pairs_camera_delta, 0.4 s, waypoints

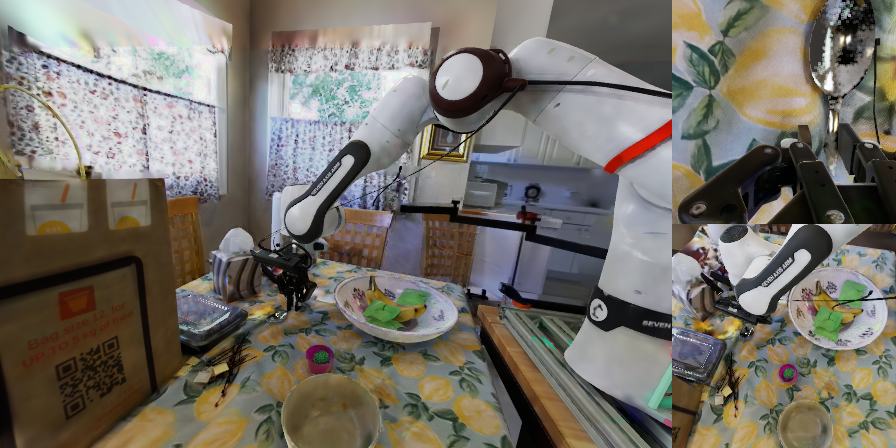R -120 237 771, -6 98 18, -85 -14 51, 26. Camera 414, 8 -98 -20

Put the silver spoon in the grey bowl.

position x=-6 y=+1 z=+2 rotation rx=+1.5 ry=+1.3 rz=+1.2 grip=+1
